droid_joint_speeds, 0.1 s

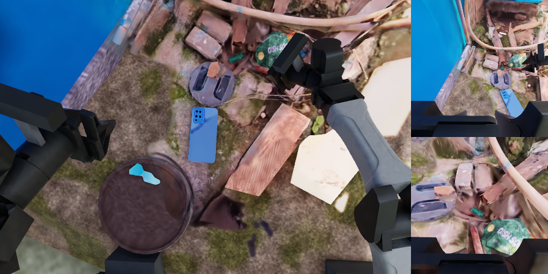R joints 13 165 129 -11 -31 -29, 607 -100 10, 46 63 -63, 81 -59 0, 47. L joints 1 97 88 -36 14 13, 443 281 323, 69 -23 -68, -31 -95 0, 55. Camera 420 37 760, -1 9 -100, 0 -100 -9

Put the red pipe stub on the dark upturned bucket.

[0.03, 0.19, 0.26, -0.06, 0.01, 0.04, 0.40, 0.00, 0.00, 0.00, 0.00, 0.00, 0.00, 0.25]
